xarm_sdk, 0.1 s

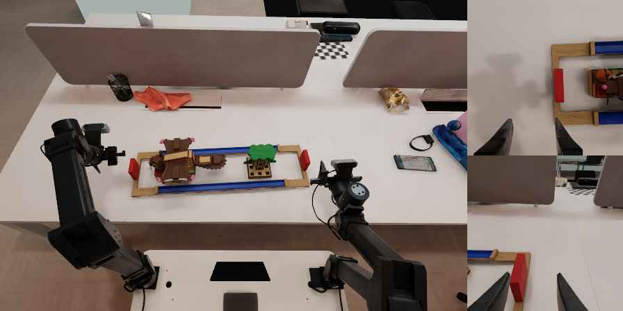R 354 -315 156, 98 7 -17, 7 -100 -1, 39. L 342 450 195, 46 3 -89, 8 -100 0, 39. Camera -93 41 915, 53 -2 -85, 0 -100 2
right.set_servo_cartesian([353.5, -314.8, 156.5, -176.8, -80.2, 0.8])
right.set_gripper_position(379)
left.set_servo_cartesian([342.5, 450.4, 195.0, 179.9, -27.5, 4.4])
left.set_gripper_position(382)

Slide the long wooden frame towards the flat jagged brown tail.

right.set_servo_cartesian([353.8, -315.0, 155.4, -178.1, -80.0, 1.9])
right.set_gripper_position(388)
left.set_servo_cartesian([344.2, 451.8, 195.9, 180.2, -27.8, 4.1])
left.set_gripper_position(390)
